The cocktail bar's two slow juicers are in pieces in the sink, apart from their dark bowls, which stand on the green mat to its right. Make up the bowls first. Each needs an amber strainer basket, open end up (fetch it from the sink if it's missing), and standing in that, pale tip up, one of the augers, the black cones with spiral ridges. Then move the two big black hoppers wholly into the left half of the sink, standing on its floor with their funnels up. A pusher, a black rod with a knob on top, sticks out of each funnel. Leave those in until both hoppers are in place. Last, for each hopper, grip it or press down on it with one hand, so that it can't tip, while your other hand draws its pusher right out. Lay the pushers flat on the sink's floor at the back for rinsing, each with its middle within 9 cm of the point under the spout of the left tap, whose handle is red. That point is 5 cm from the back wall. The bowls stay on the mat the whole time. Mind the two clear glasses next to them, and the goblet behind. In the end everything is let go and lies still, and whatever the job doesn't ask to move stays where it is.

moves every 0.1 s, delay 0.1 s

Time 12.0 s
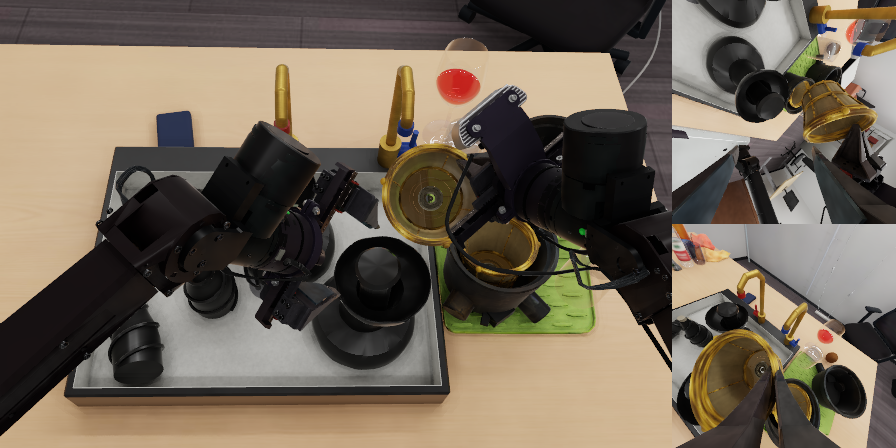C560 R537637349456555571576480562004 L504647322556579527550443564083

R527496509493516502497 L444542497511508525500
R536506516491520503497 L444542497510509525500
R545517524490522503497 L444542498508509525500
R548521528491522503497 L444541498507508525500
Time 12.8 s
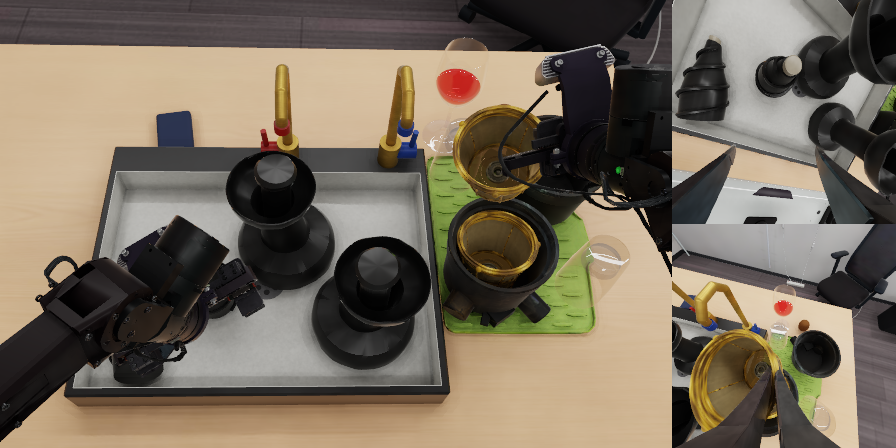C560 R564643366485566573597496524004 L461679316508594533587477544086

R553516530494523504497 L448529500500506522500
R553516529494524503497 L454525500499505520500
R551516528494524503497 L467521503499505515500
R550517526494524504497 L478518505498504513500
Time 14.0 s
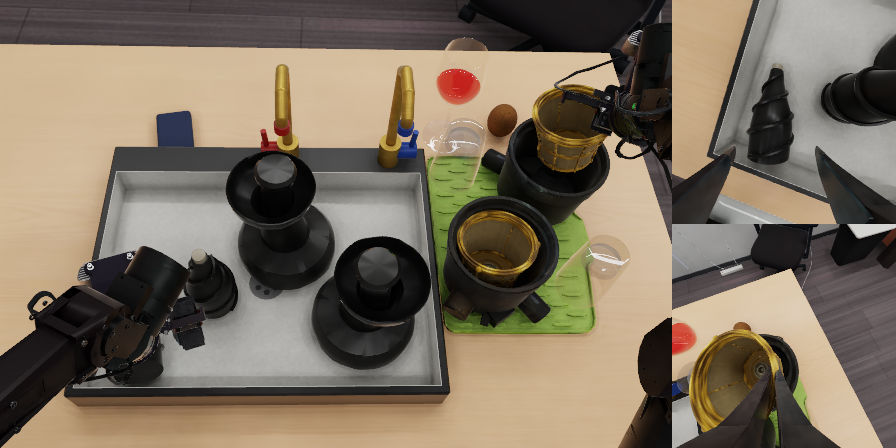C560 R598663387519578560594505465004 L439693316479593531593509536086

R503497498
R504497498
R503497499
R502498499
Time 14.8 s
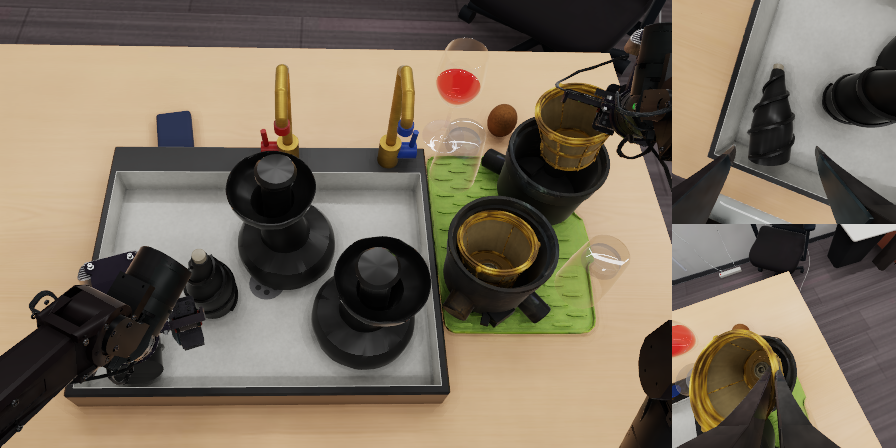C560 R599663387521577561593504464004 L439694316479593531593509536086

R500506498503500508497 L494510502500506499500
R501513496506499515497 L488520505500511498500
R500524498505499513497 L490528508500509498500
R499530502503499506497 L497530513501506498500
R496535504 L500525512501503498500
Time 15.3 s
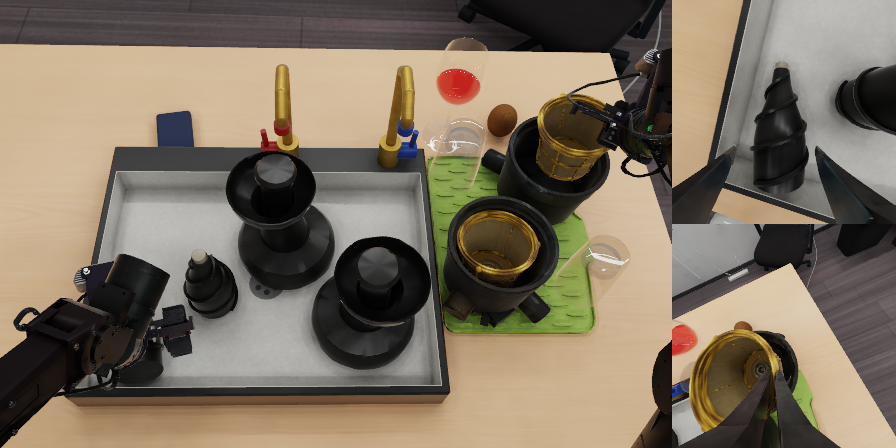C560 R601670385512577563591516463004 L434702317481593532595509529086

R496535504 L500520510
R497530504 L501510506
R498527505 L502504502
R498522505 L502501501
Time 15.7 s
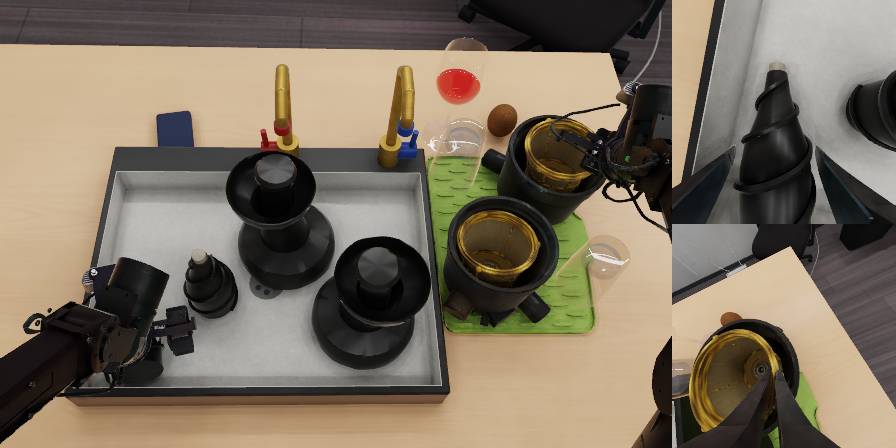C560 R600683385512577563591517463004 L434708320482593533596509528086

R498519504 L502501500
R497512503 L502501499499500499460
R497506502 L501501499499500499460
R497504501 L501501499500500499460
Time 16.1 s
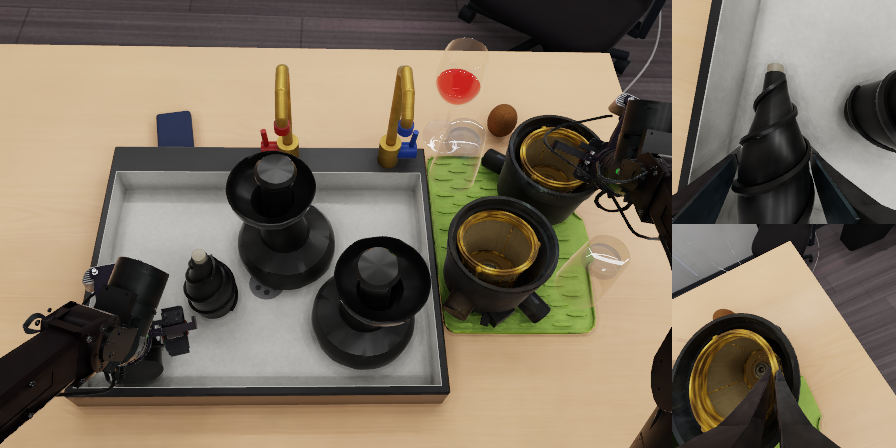C560 R600688386512576564591517463004 L434708320483593533596508527069

R497504501 L501500499500500500460
R497504501 L501500500500500500460
R497503501 L501500499500500500460
R498503501
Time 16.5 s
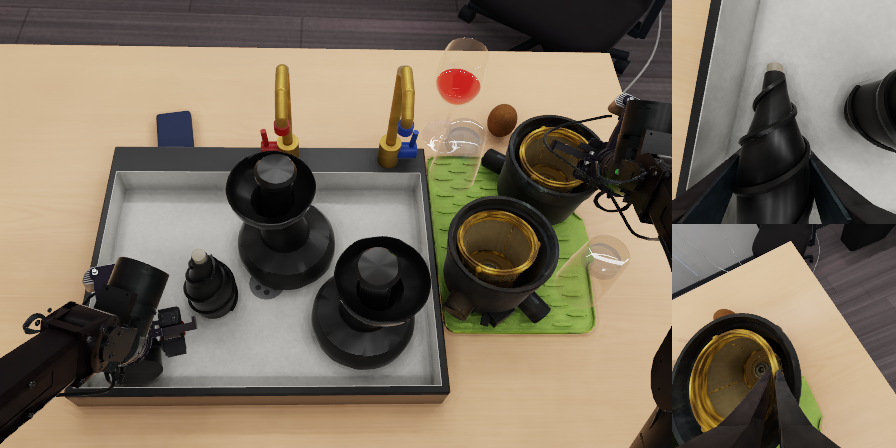C560 R600688386511576564592517464004 L434708320483593533596508527065

R499502500
hold
hold
hold
R500500500500500500514 L500486500
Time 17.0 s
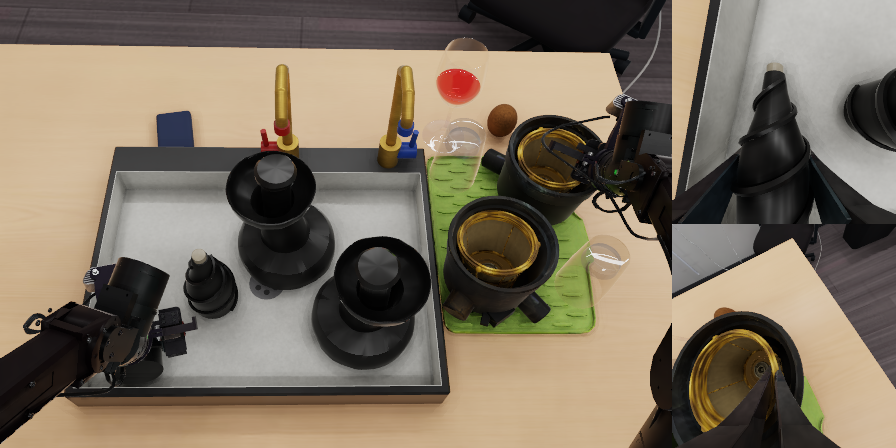C560 R599688386510576564592518464004 L434708320483593533596508527065

R500501500500500500512 L500472500
R500491497500500500508 L506451507506505500490
R499483492 L512439513512511499490
R496467485499499501540 L522435518516516500490
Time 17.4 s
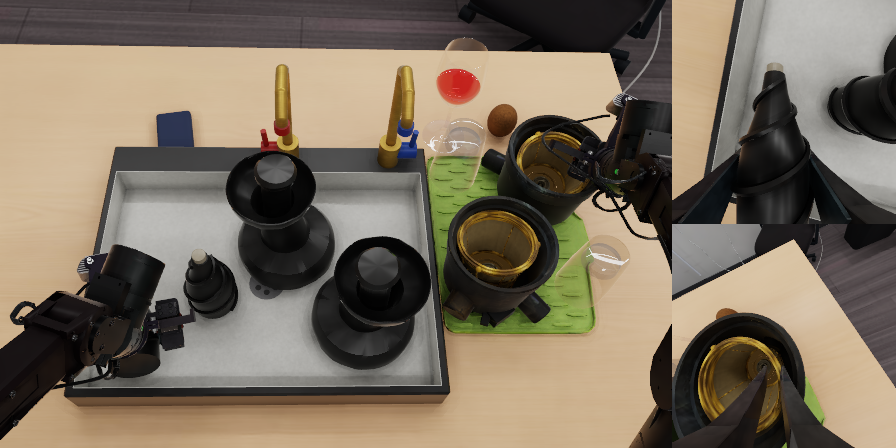C560 R599687386510576565592518465014 L436697321486592536597506523065

R495455481500498502540 L529435522517518501490
R479453477501493506530 L537438525519520501490
R465457474502489510511 L540440527521521501490
R451465474501485514500 L548447529522524499490
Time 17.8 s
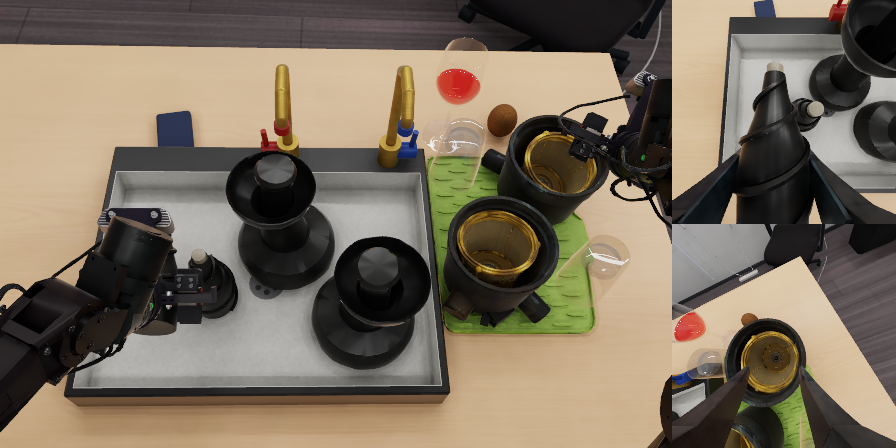C560 R595670380503574567592524470056 L449675328498583556600503499065

R442470476501484515500 L556450531524526497490
R437475478501483515500 L564458529523528494490
R436477478500483515500 L570461528523529491490
R437478477499483516500 L573464526523528489490
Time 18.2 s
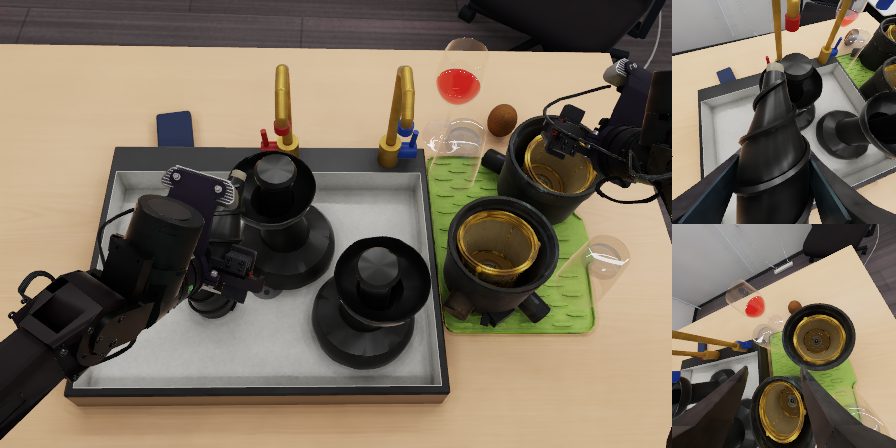C560 R573657372476569568590542490058 L470662336523568569594503466065

R438477477498483516500 L575464524523527488490
R439473477499483516500 L568464522521524488490
R439471476499483515500 L561464520520521487490
R441470475497483515500 L545466517516514489490
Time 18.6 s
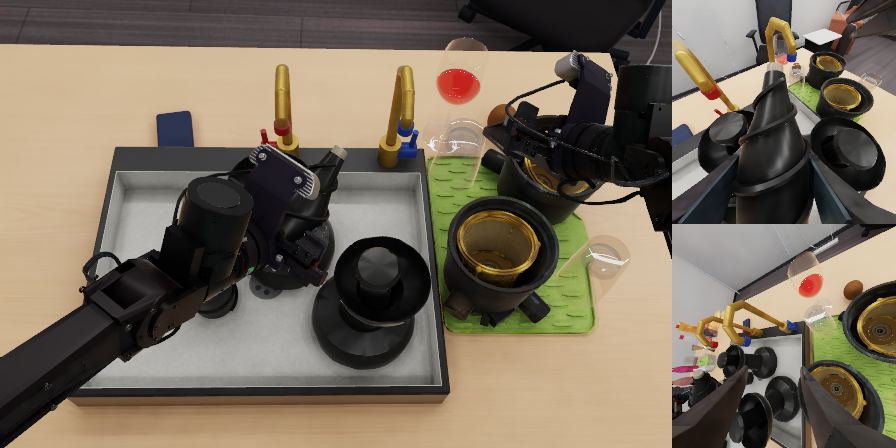C560 R550647365449562560580559508058 L495656344552551569579503438065

R443469476497483515500 L533467515513509491490
R450473478496484513500 L518472511509504494490
R456479480495486510500 L509477507507502495490
R468486485495490507500 L504481505506501496490
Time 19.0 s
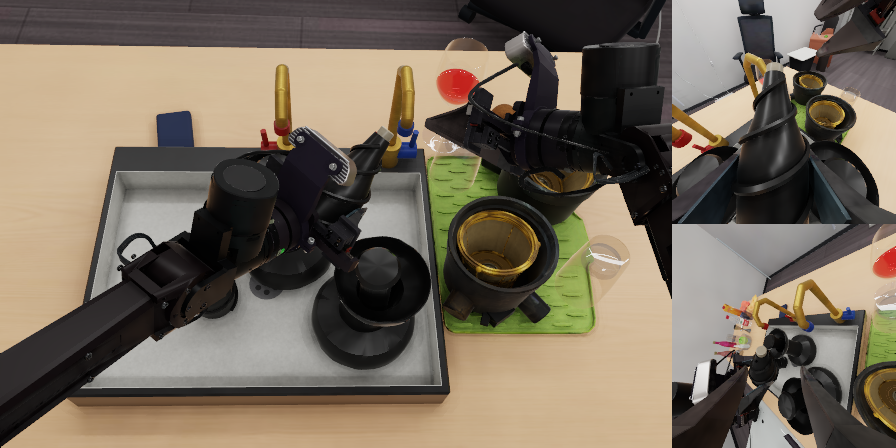C560 R529634357428551546566572523058 L505652348561542567572504431065

R476489488496493505500 L503483504506501496490
R488496493497497503500 L503482504506501496490
R495501496 L504482504505500496490
R499503498 L503486503504500497490
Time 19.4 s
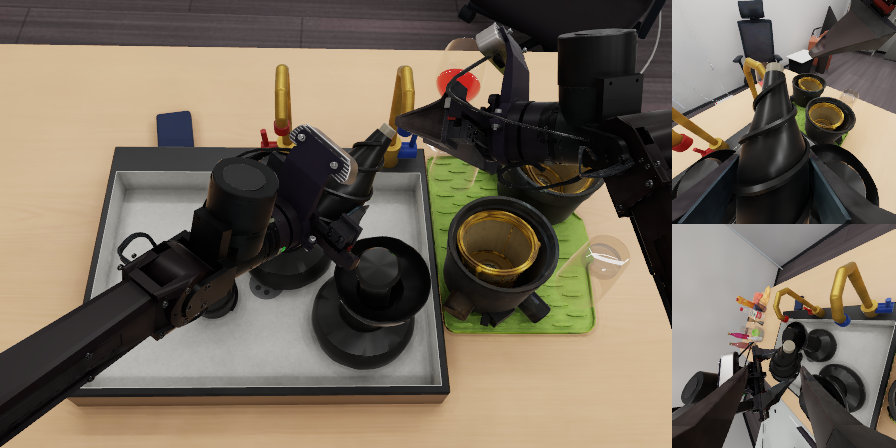C560 R521630353422548540560576525058 L505651348562540567572505431065

R499502498 L501491502503500498490
R499502498 L500496501
R499502498
R500502498
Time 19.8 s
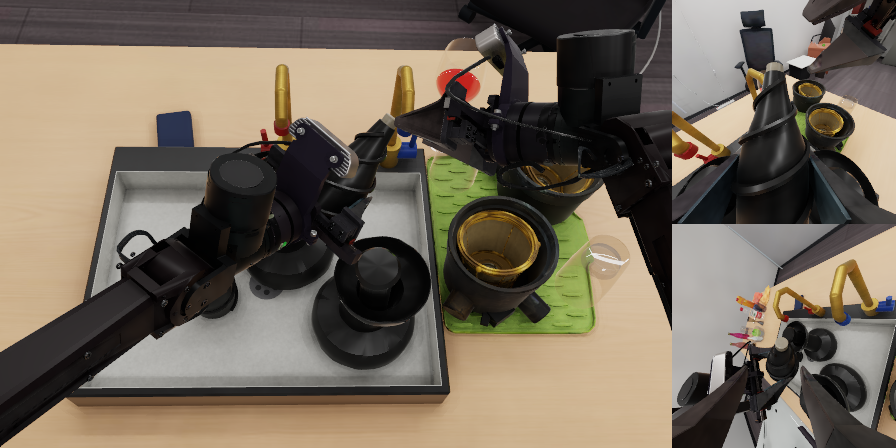C560 R521630353422548539559577524058 L506648349563537568572505431065

R500501498
hold
hold
hold
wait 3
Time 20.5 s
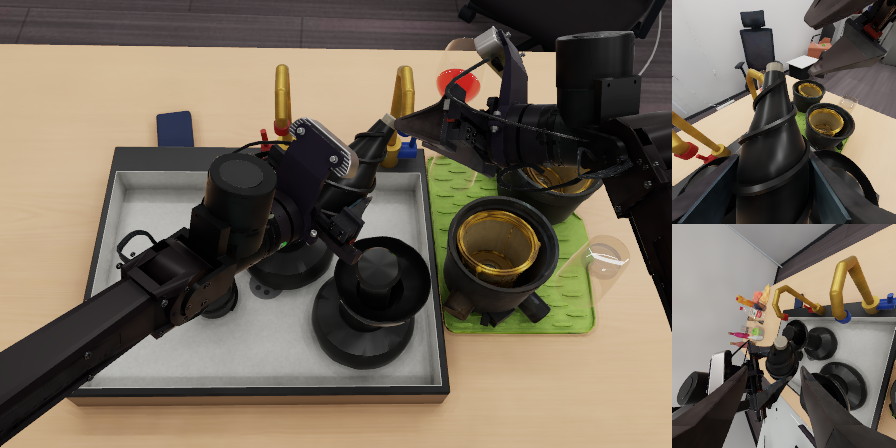C560 R521631353422548539559577524058 L506648349563537568572505431065

R493507505499500502500
R486515509498501504500
R478516513499501503500
R476514516
R480511516
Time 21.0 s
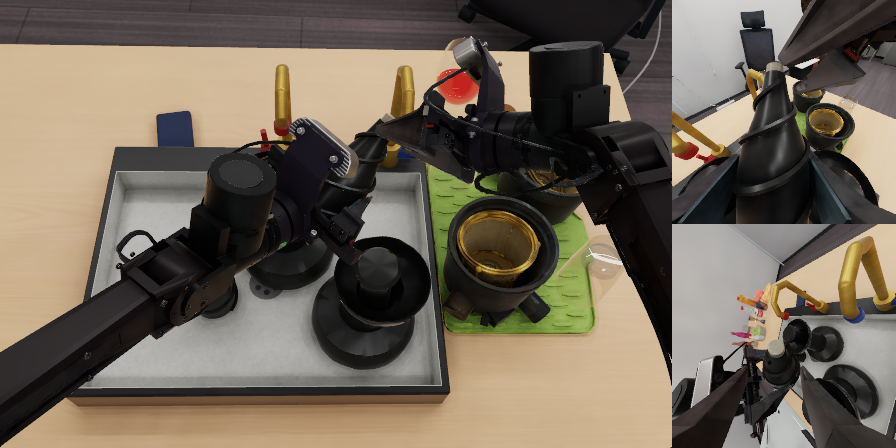C560 R515635354420547537557579523058 L506648349563537568572505431065

R486510514
R493506510
R498503506
R500501505500502500460
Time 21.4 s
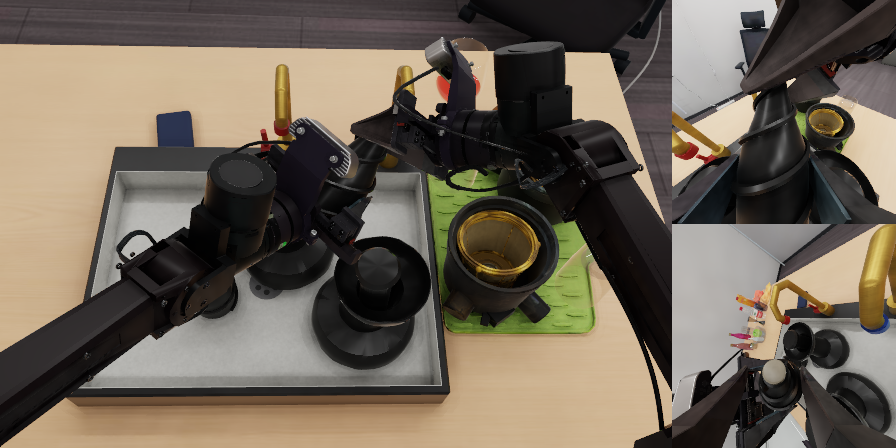C560 R510638357420547537557579523058 L506648349563537568572505431065

R500501504500502500460
R501501504500502500460
R499500502500501501468 L500502500
R499500502500501501468
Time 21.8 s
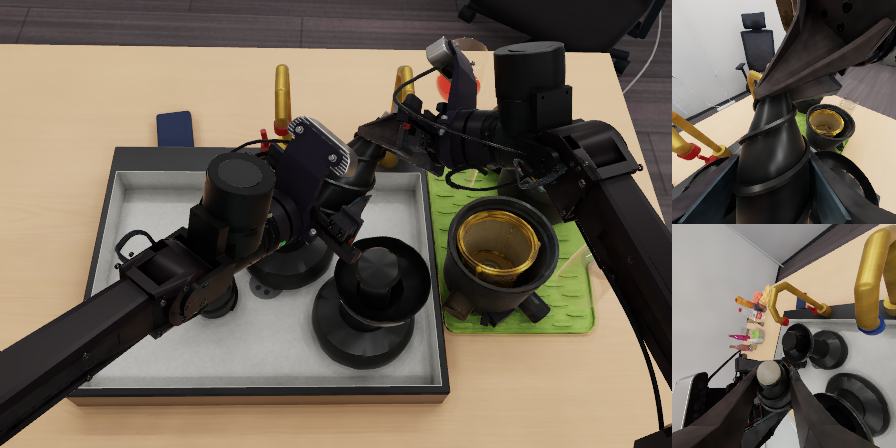C560 R510638358420547538557579523033 L505647349563536569572506431065

R499500502500501500468 L501502499
L501501499
hold
hold
hold
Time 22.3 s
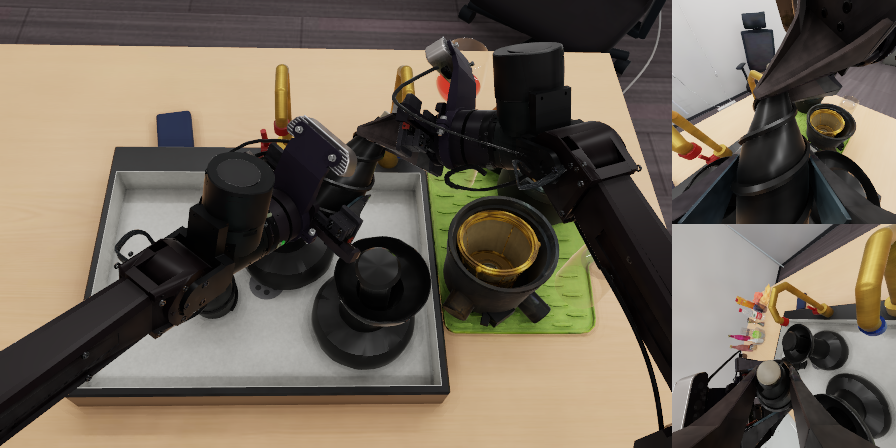C560 R510639358420547538557579523033 L505647349563536569572506431065

hold
hold
hold
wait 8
L501501499500501500523
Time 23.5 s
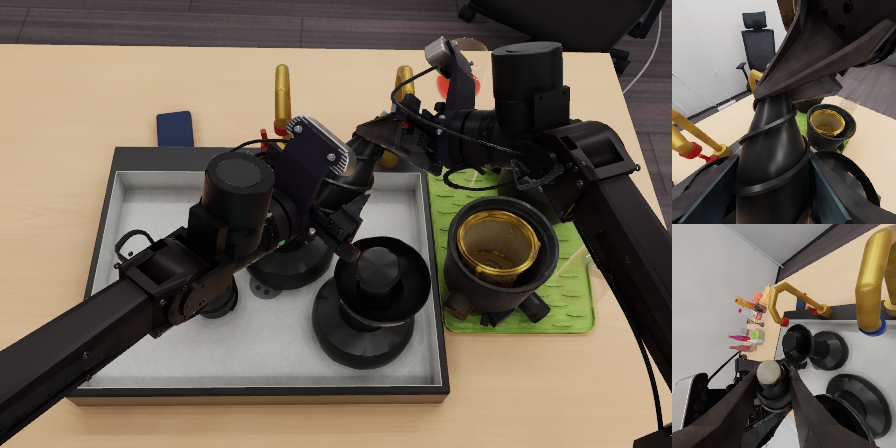C560 R510639358421547539557579522033 L505647349563536569572505431065

L501501499500501500523
L501501499500500500519
R500497498 L495502504
R499497497 L494503505499497501500
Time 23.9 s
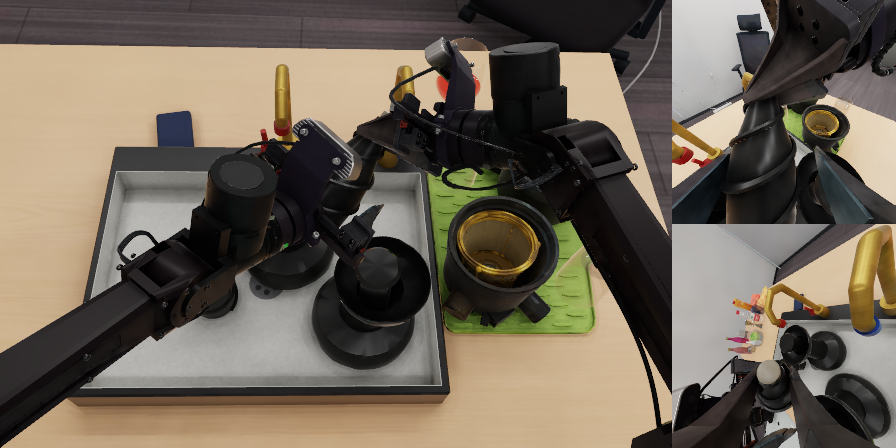C560 R510640359422548540559578520033 L507647348565535567570505429086

R499496497 L495503504
R499497497 L496502503
R500497498 L497502502
R500498499 L498502501
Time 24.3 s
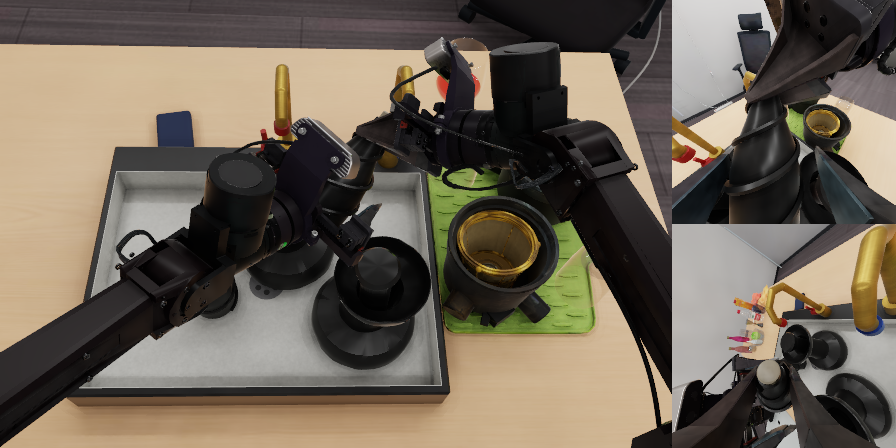C560 R510639358421548539558579521033 L506647348565536567571505429087

R500498499 L491497494
L484492486
R509494505502501498490 L476488478500498500500
R518490511503502496490 L474489474
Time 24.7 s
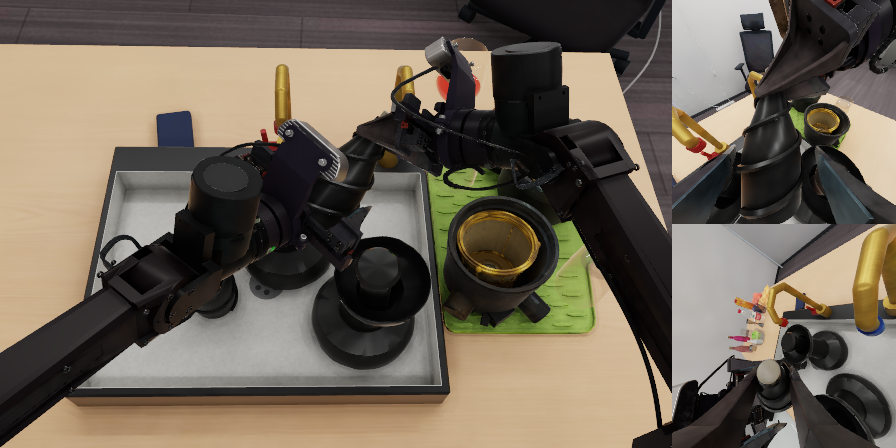C560 R510638358421547539558579522033 L502645345564536568571505430087

R537499517505505489490 L472503476496493502472
R552514518506507483490 L470516479494488502472
R563525522507509477490 L464534482492481502483
R566525524508510475490 L460543482492478502500
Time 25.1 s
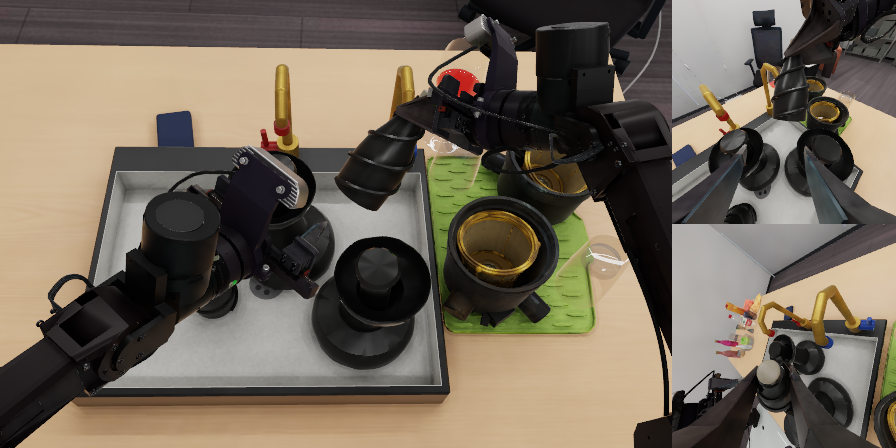C560 R525637364429552548568569526033 L491645336556539573578504438060

R566523527510511474490 L456547485493475501500
R566522529511511474490 L454547488495474499500
R566520531511512475490 L454545491498473497500
R566518533512513476490 L455543491500473496500
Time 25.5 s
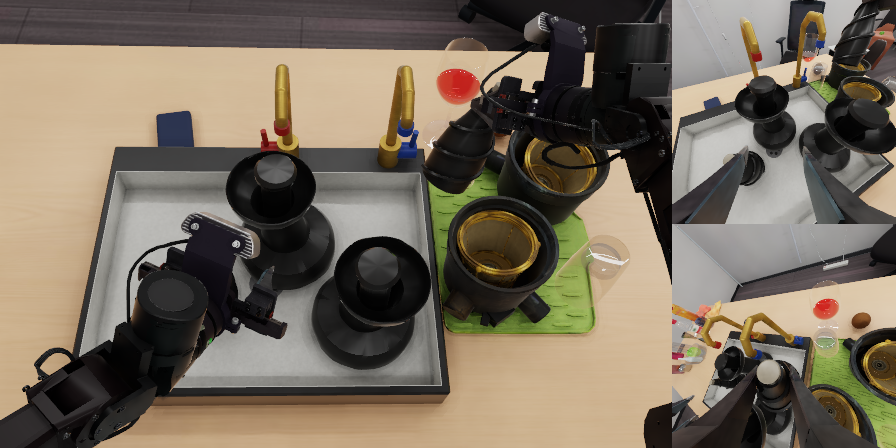C560 R549643375454561564588542524033 L475664329531546583593502464058

R567515533512514477490 L462539494502475497500
R568512533512515479490 L468535497503477498500
R562508528510514482490 L480524505504482498500
R557506523508513485490 L488516511504487499500
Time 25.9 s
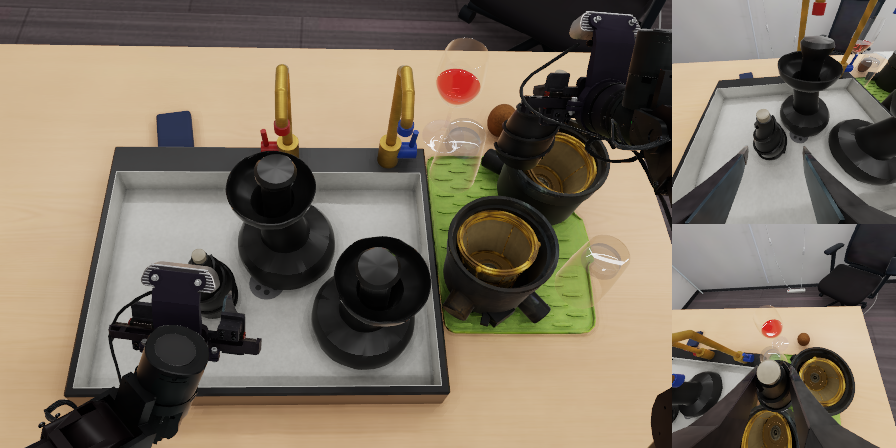C560 R573648386480559578598515513033 L461679326506545589600501493058

R541507515505510489490 L496506509503493499500
R529510510503508491490 L497502504502497499500
R515508506501505494490 L498501501
R509505504500504497490 L498502500
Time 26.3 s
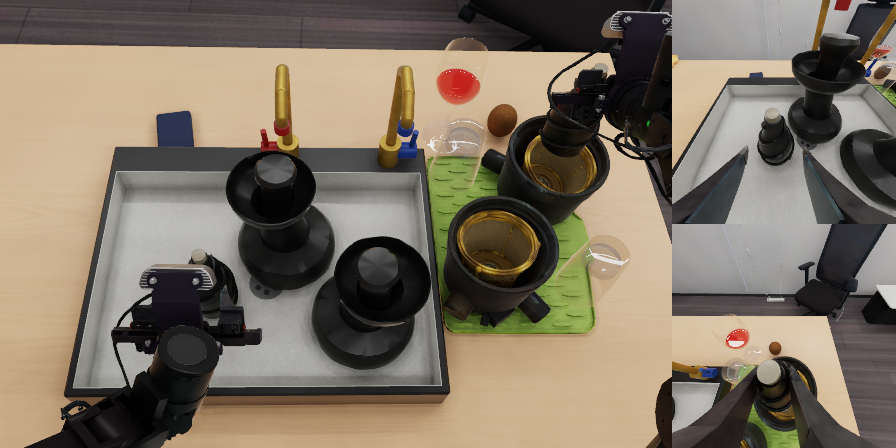C560 R586649391495555583600503504033 L460681329499542591600500501058

R506503502500503498490 L498502499
R505503502500503498490 L498502499
R506503502500503498490 L498502500
R506503502500503498490
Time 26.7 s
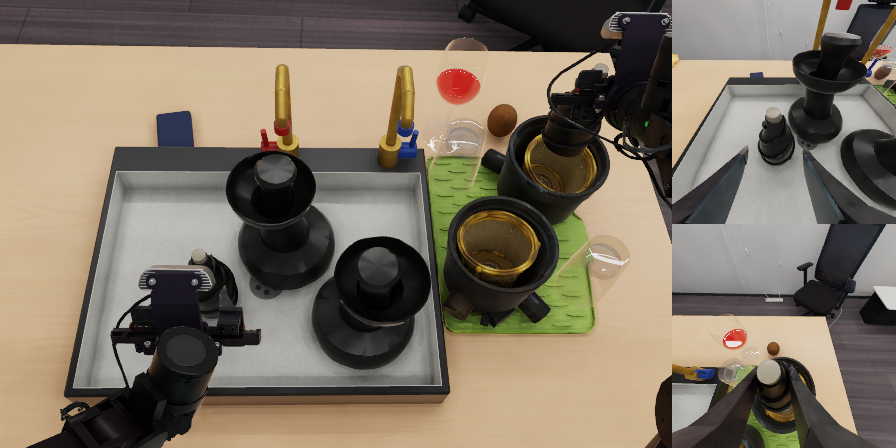C560 R587650392496555584600502504033 L459681329499542591600500501058

R504503502
R502502501
hold
hold
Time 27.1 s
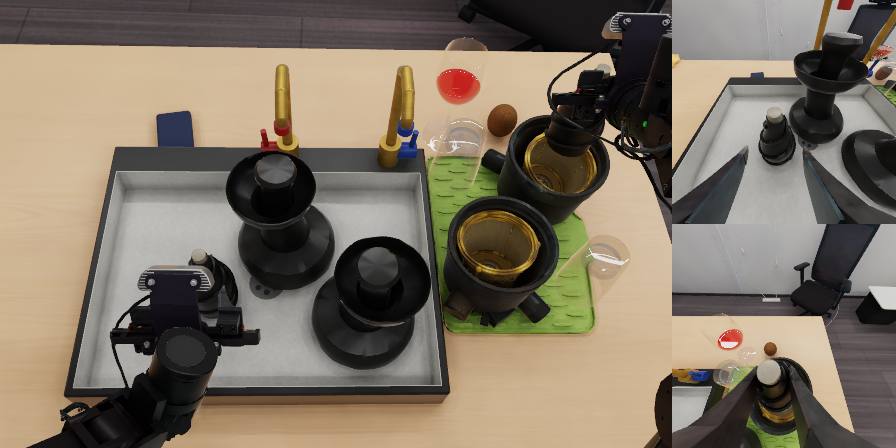C560 R588650392498555584600501502033 L459681329499542591600500501058

hold
R501510497499500503490 L500504509
R502520494498500505490 L499509518
R500530494498499505490 L502511524
R500530497 L505508526
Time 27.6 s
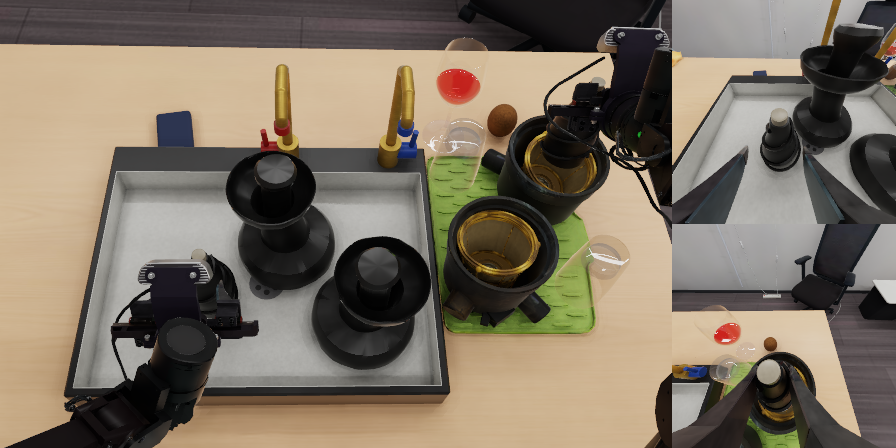C560 R588658391497558582600503502033 L457685333496543590600501504058

R498529501 L506504522501503499500
R498529502 L505502518501503499500
R499526502 L505500510
R499526502 L504498504
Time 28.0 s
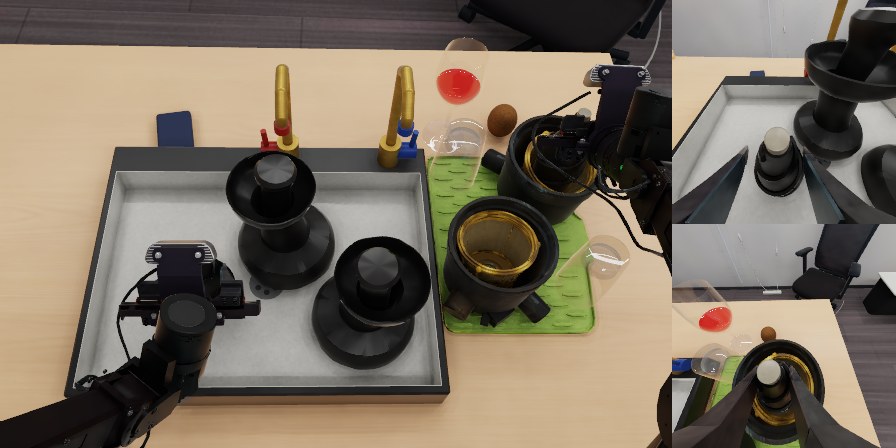C560 R588671390496557582600504502033 L458688340497543590600500503058

R499521502 L504497502
R499515502 L504498501
R498507501 L504498501501501499460
R498502501 L504498501501501499460
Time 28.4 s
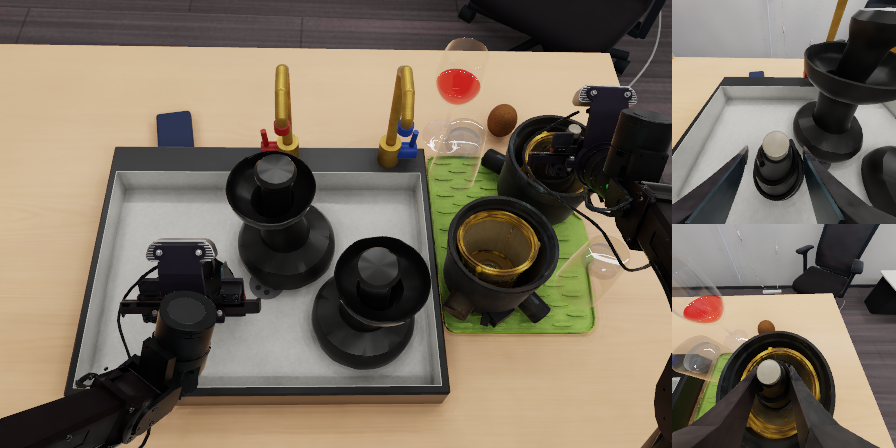C560 R588679390496557582600504502033 L458688341498543590600500503052

L503498501500501500460
L501499500500501500463
L501499500500501500463
L501499500500500499463
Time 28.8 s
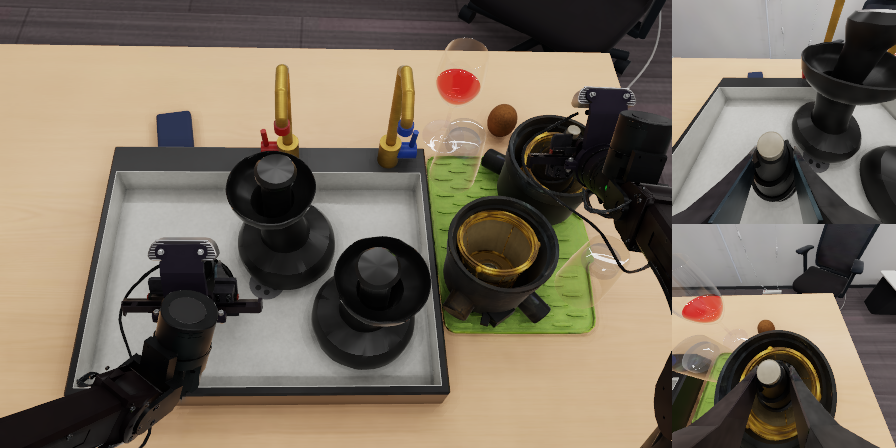C560 R588679390496556582600504502033 L458688341498542591600500502038

hold
hold
hold
hold
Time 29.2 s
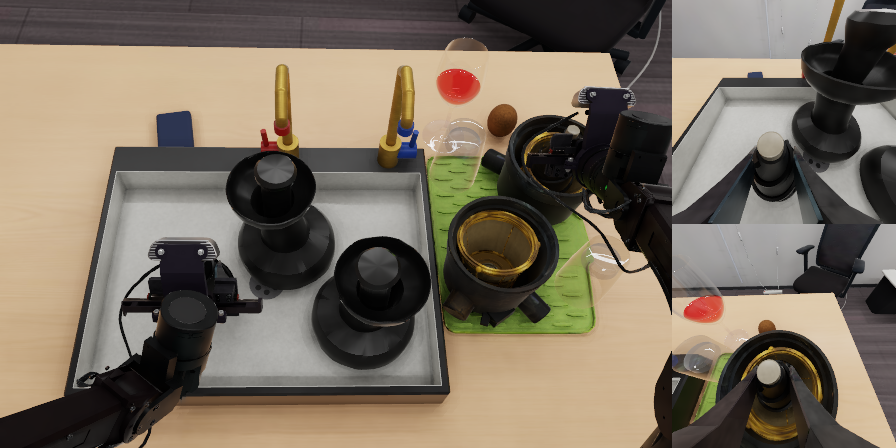C560 R588679390495556582600505502033 L458688341498543591600500502038

hold
R500500500500500500523 L500487500
R501500500500500499523 L500475500
R501500500500500500519 L504456498501501500490
R500505497 L509445495501503501490
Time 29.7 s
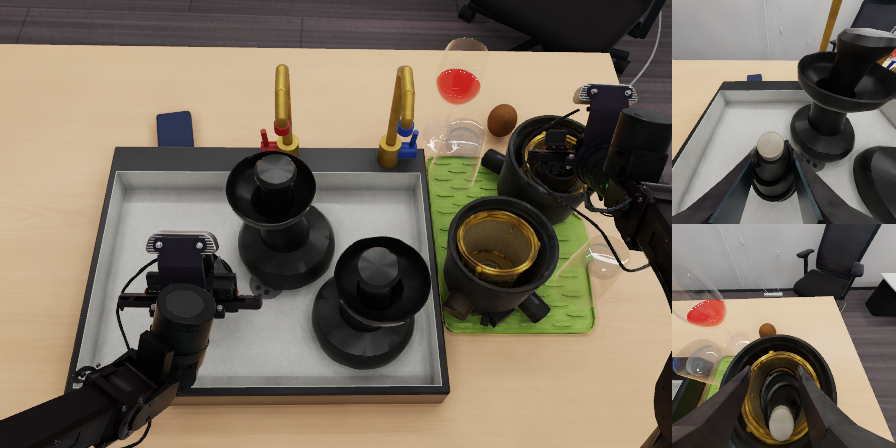C560 R588678391495555584600505503053 L459682341500543590600500500038

R500496490 L517442490500505503490
R500486483 L522444487499505504490
R504473474500500500533 L528447485498505504490
R507468468502500499533 L530447485499504504490
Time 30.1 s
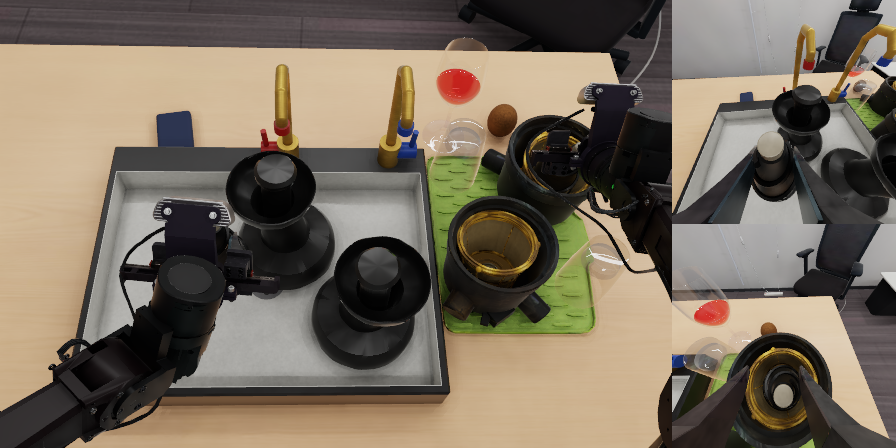C560 R588673388495555583600505502061 L469659337508543590600501491038

R517470460505501498519 L534450487501505503490
R525474455507500497500 L536454490501505502490
R527477459508500497500 L542457494502506501490
R522476465508500496500 L547460497503507500490
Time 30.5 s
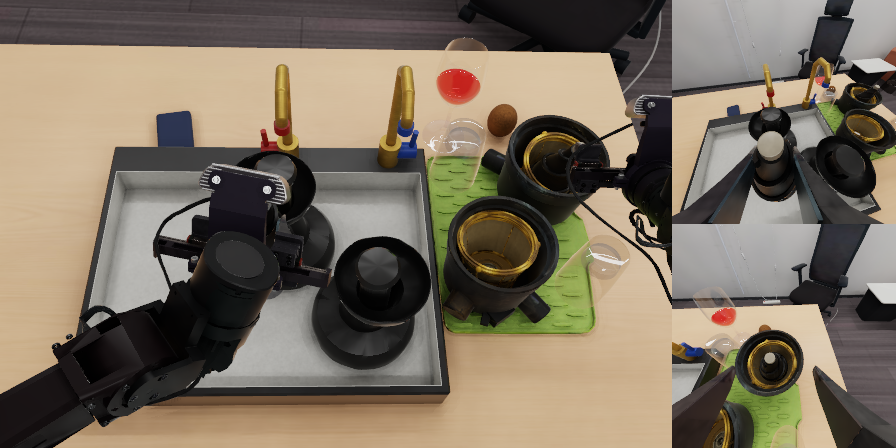C560 R596661373497548588600504501086 L485639333517543589598503480038

R514482474506499497500 L552468502504508500490
R509487481504498497500 L556474507504508499490
R505496490 L560485511504509498490
R501501496 L562492513504510498490
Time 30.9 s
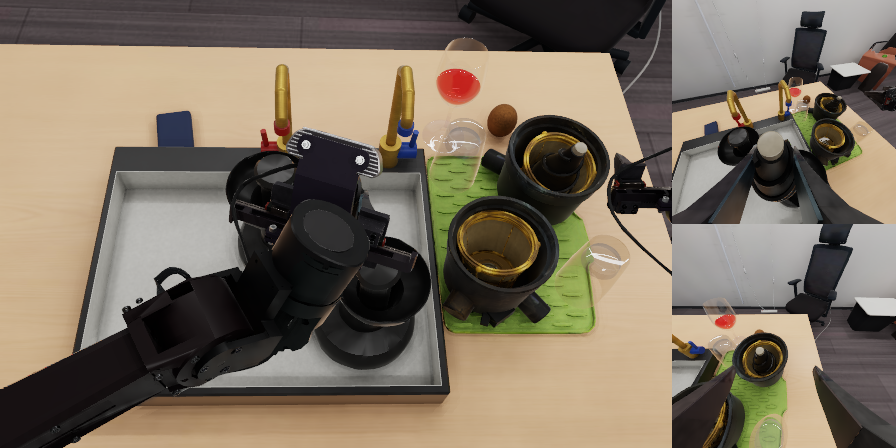C560 R602653364498540591600501501086 L507629334528540587595501468038

R499504499 L564499516504510497490
R499504499 L564502517504510496490
R499503499 L562509518504509496490
R500503499 L561512518503509497490
